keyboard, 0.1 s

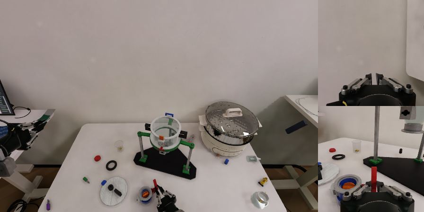R -20 780 306, -45 38 81, 87 0 49, 12. L -426 395 382, 1 34 94, 0 94 -34, 11. Camera 833, -1 65 76, 100 1 0

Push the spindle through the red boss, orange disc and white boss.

R> a1 w1 k4 l2 x12
